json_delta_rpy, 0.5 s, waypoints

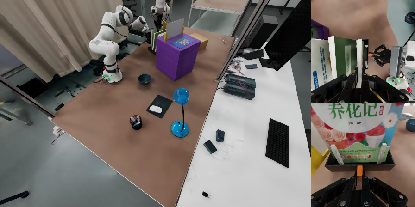R 79 148 102, 66 -26 -71, -37 -93 0, 15. L 162 119 309, -15 6 -99, -92 37 16, 12. Camera 856 -1144 861, -29 51 -81, 87 49 -1

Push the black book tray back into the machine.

{"right": {"position": {"x": 0.2, "y": 1.4, "z": 2.0}, "rotation": {"roll": 0.0, "pitch": 0.0, "yaw": 0.1}, "grip": 0.00}, "left": {"position": {"x": 1.6, "y": -0.9, "z": 2.5}, "rotation": {"roll": -0.1, "pitch": -0.1, "yaw": 0.0}, "grip": 0.28}}
